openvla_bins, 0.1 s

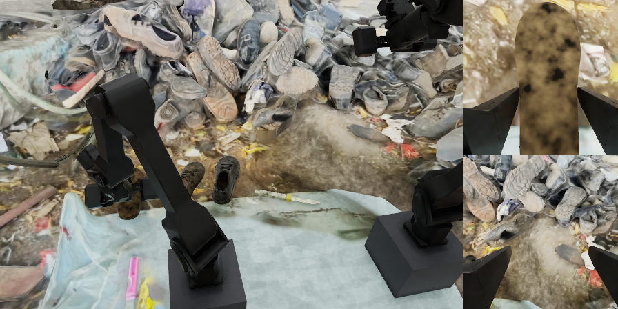R 355 -256 813, -13 3 99, 98 -12 13, 86. L -291 120 941, -8 29 95, 98 -13 12, 61. Camera 721, 0 -77 -64

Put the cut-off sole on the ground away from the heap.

128 128 128 128 128 128 255 128 127 128 128 128 128 60
